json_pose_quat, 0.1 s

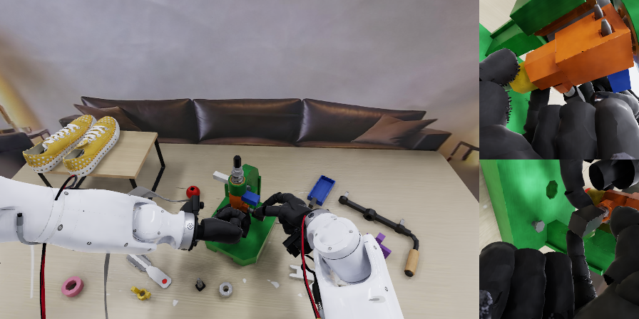R 465 -63 140, 23 95 -20, -64 30 71, 34, tips -46 -123 197, -25 -163 198, -42 -128 96, -29 -131 86, -8 -124 83. L 488 -5 114, 86 -26 -43, -29 -96 0, 24, tips -14 136 199, -9 163 184, -28 134 93, -16 135 89, 2 128 78. Camera 83 -17 686, 72 1 -69, 1 -100 -1
{"right": {"position": [0.465, -0.063, 0.140], "rotation": [0.303, -0.200, 0.747, 0.557], "gripper": 0.034, "thumb": [-0.046, -0.123, 0.197], "index": [-0.025, -0.163, 0.198], "middle": [-0.042, -0.128, 0.096], "ring": [-0.029, -0.131, 0.086], "little": [-0.008, -0.124, 0.083]}, "left": {"position": [0.488, -0.005, 0.114], "rotation": [0.077, 0.837, -0.125, 0.527], "gripper": 0.024, "thumb": [-0.014, 0.136, 0.199], "index": [-0.009, 0.163, 0.184], "middle": [-0.028, 0.134, 0.093], "ring": [-0.016, 0.135, 0.089], "little": [0.002, 0.128, 0.078]}}

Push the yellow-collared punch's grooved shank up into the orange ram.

{"right": {"position": [0.461, -0.062, 0.137], "rotation": [0.364, -0.218, 0.733, 0.531], "gripper": 0.036, "thumb": [-0.046, -0.124, 0.197], "index": [-0.025, -0.162, 0.197]}, "left": {"rotation": [0.076, 0.837, -0.125, 0.527], "gripper": 0.000}}
